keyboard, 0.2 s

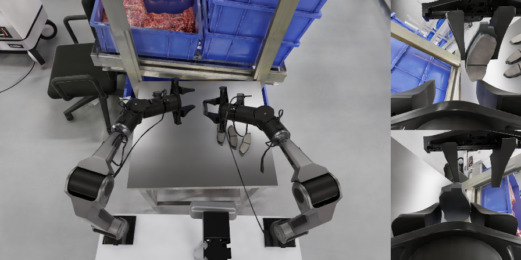R 60 717 471, -79 42 44, -4 -76 65, 39. L -1 697 496, 81 33 48, 4 79 -62, 56. Camera 948, 2 88 47, 100 -2 0

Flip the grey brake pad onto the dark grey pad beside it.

R> d4 f9 i2 q1 l4 x39 L> a23 r15 w11 i2 q3 l1
